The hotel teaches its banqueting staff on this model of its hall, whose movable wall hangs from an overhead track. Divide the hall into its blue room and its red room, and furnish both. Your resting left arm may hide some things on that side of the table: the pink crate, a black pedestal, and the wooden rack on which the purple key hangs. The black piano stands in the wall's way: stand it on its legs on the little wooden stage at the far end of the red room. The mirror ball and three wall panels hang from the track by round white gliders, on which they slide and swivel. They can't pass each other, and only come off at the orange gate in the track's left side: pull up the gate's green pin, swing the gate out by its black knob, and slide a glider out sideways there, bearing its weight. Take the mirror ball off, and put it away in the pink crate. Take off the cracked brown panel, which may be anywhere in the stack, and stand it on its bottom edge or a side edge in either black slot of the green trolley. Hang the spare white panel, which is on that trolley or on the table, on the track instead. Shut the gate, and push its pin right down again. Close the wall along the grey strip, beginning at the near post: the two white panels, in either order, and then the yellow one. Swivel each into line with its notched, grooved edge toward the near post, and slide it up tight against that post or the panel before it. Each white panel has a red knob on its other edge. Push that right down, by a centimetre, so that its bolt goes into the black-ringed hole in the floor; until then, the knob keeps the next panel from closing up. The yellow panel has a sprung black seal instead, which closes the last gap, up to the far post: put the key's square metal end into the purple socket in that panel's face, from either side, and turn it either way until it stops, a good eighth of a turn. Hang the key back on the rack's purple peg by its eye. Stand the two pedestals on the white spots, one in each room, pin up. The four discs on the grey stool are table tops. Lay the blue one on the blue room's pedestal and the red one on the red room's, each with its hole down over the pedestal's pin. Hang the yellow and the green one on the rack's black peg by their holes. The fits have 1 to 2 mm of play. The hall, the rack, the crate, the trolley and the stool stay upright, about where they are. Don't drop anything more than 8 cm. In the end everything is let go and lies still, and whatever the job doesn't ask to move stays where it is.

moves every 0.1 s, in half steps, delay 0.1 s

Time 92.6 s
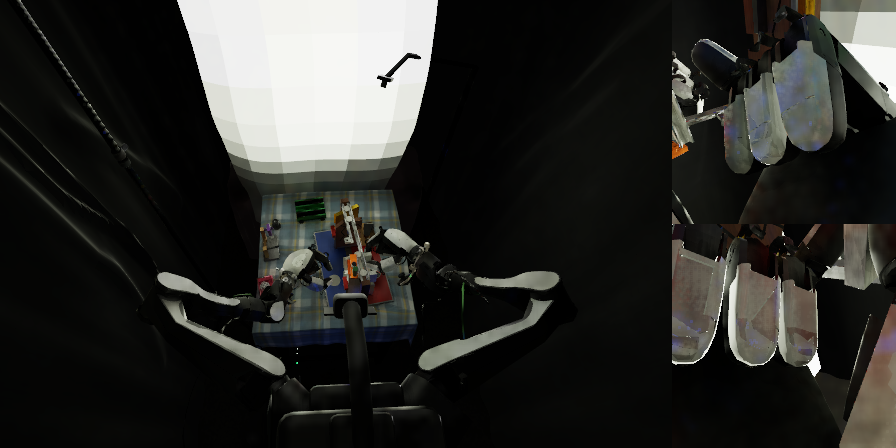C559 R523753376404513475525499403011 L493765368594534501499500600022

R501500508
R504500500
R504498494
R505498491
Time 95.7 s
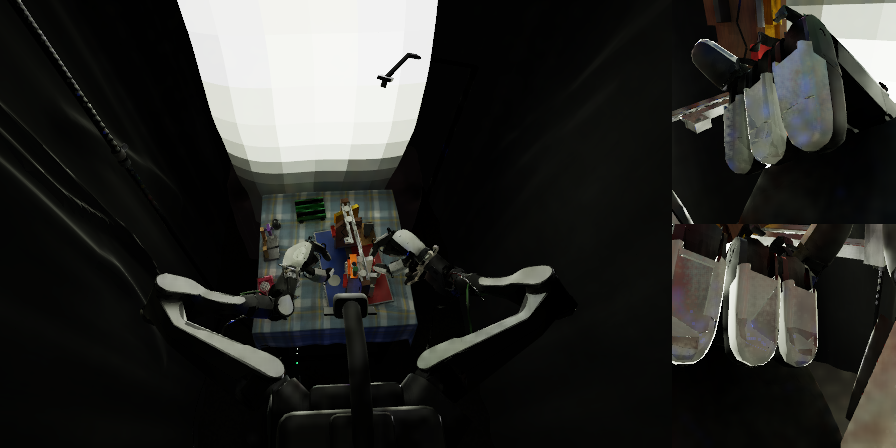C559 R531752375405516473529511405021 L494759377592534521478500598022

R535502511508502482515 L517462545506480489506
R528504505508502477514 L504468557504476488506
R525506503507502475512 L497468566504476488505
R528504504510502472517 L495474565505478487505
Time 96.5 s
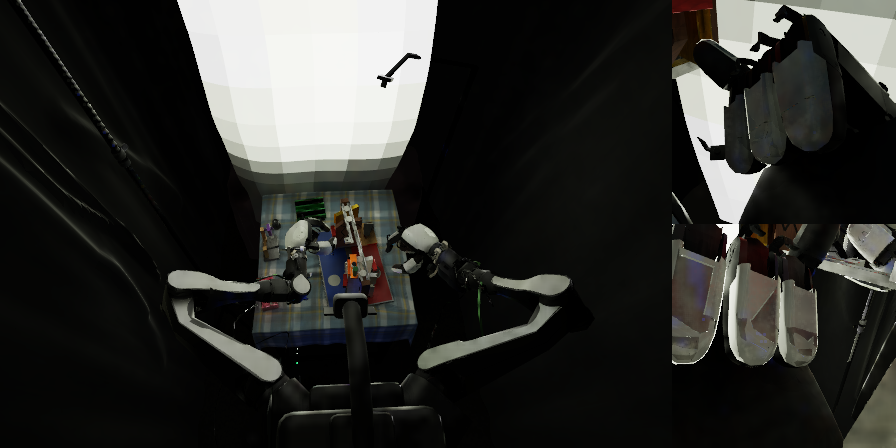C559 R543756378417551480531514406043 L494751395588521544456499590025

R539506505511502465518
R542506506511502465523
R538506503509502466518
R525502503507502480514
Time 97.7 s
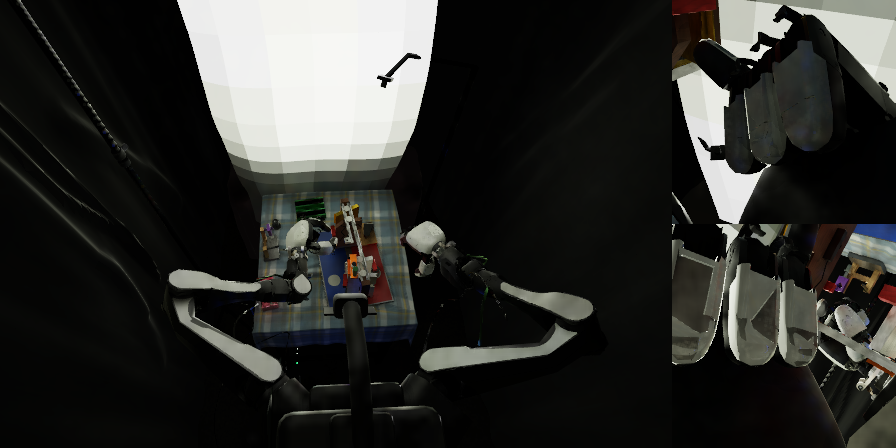C559 R558759381450586492537512408080 L495751395588520543456500590025

R509500501503500492506
R504500498501502497505
hold
hold
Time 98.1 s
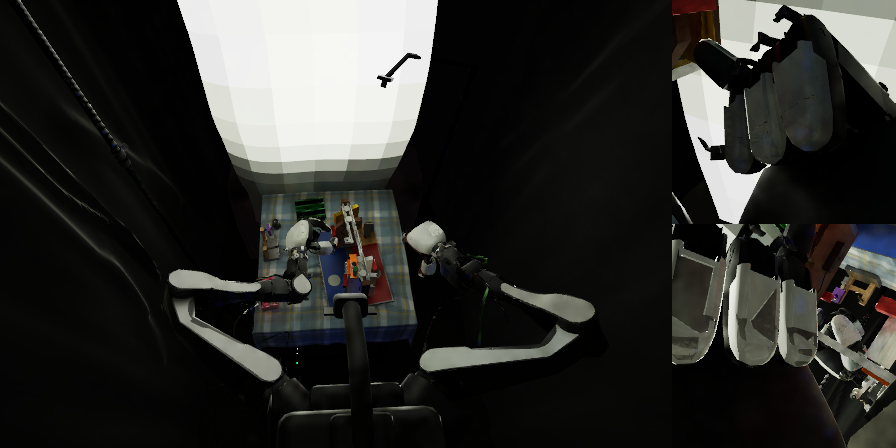C559 R560759382454589493537512408083 L495751394588520543456500590025

hold
hold
L496504521498502505500
L491506541495504509500
L504504542501502497500
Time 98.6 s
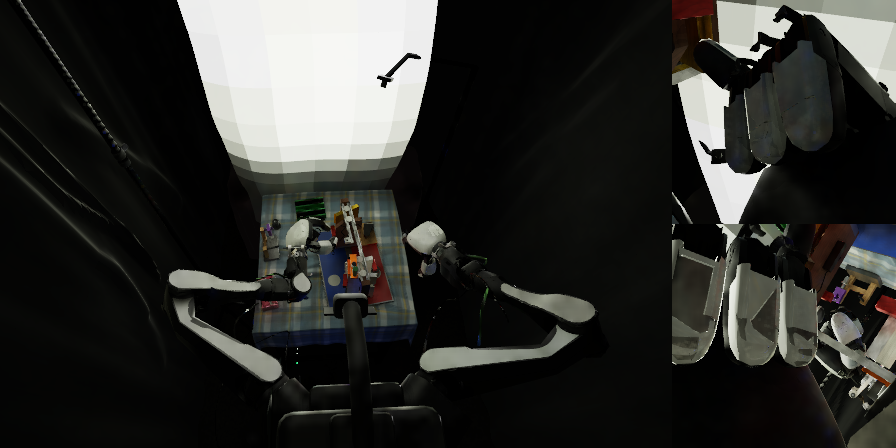C559 R560759382454589493537512408083 L494752396588523542457500590025

L519502529507500486500
L525508513512500476500
L526514504514502470500
L519520499509498481496
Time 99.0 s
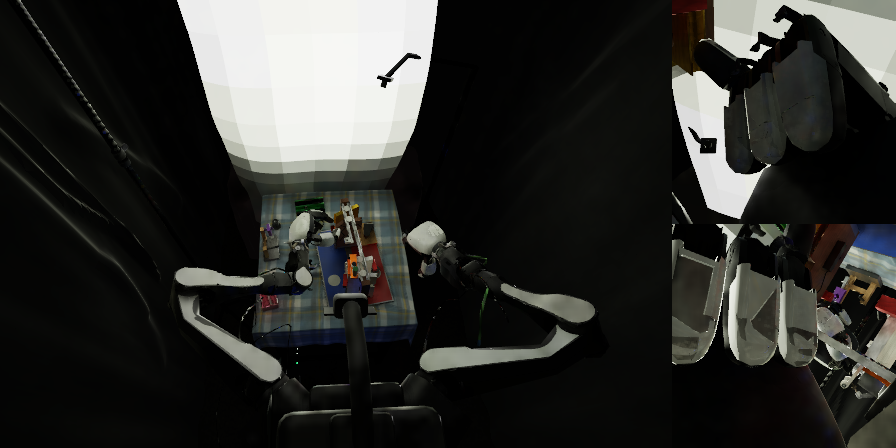C559 R560759382454589493537512408083 L497750402590507543457499590025

L515518494502494490500
L519508488502494495493
L521500487501494497494
L521500487499494498500
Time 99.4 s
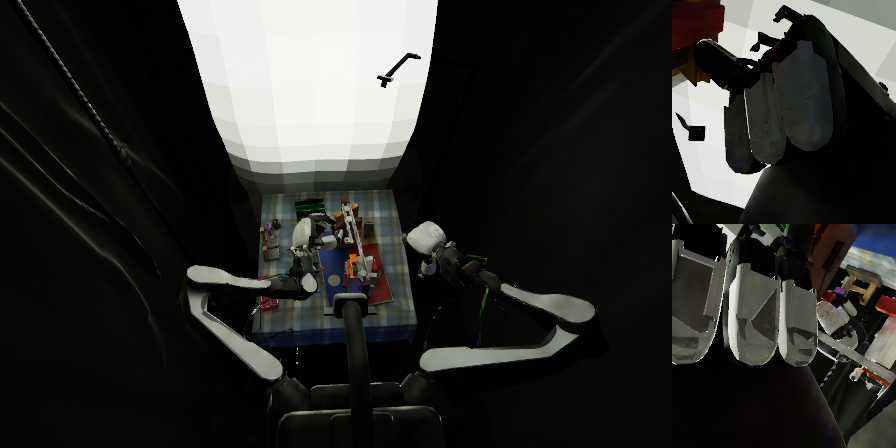C559 R560759382454589493537512408083 L499752402588499547453499588024

L517500489
L517500495499500498495
L516500502500502500495
L518500506
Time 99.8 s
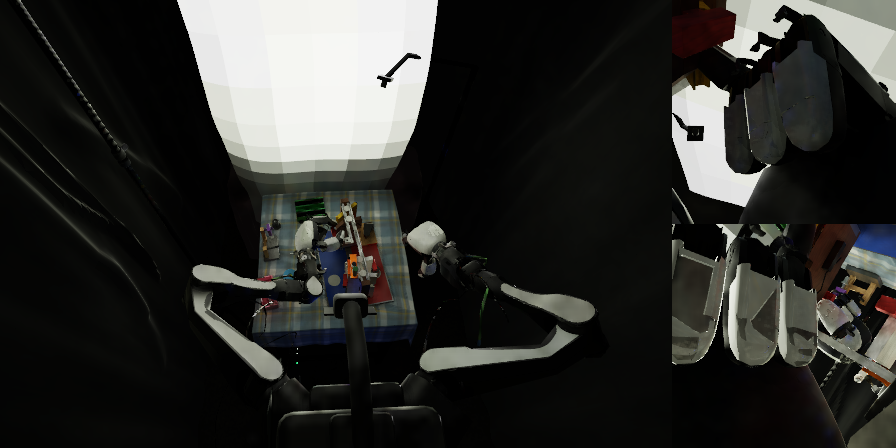C559 R560759382454589493537512408083 L501753401587499550450500587019

L515500505500502500483
L512498502500502500484
L508498499500502500492
L507498497500502500492
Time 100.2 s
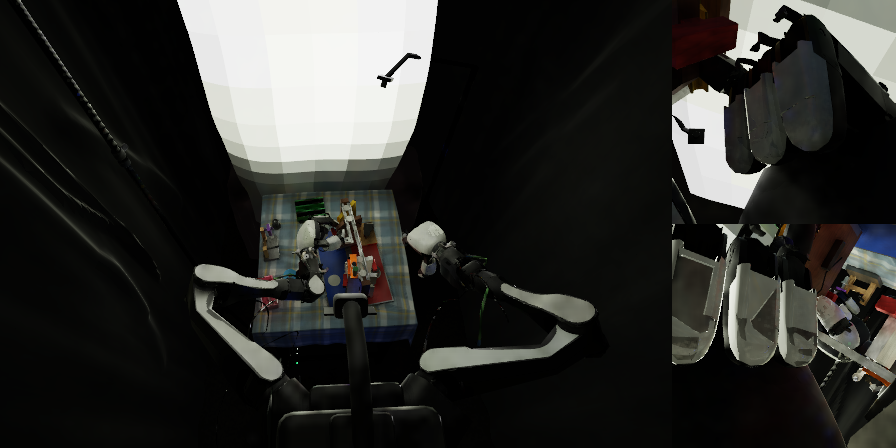C559 R560759382454589493537512408083 L502753402586500550450500586011

L507498497499502498492
L507498497
L507498497
L506498498
L506498500
L504498500
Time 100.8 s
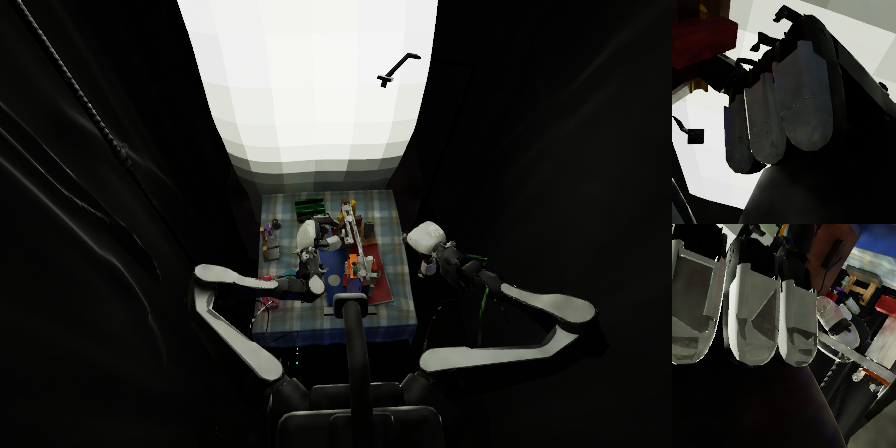C559 R560759382454589493537512408083 L502753402586500551449500586011

L504498498
L506498498
L504498498
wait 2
L503500481500510500492
L506502463500518500492
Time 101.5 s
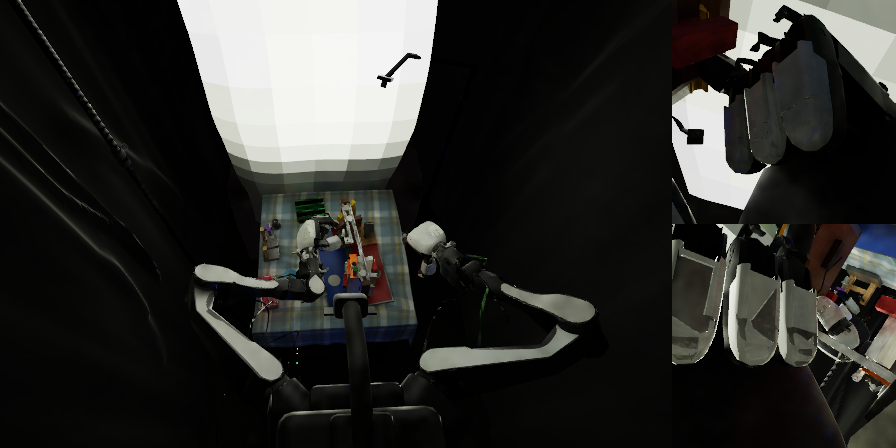C559 R560759382454589493537512408083 L502753402587500550450500587011

L509504449498522501492
L507504445498522501492
L505502446498524501492
L505502446498524501492
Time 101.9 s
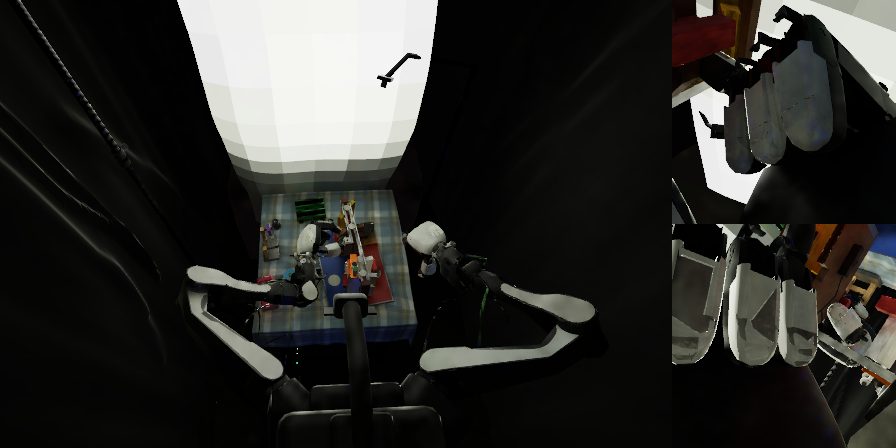C559 R560759382454589493537512408083 L504753393593500535465500593011

L501500465500514500492
L498500470499514498492
L498500470499516498492
L500500470500516500492
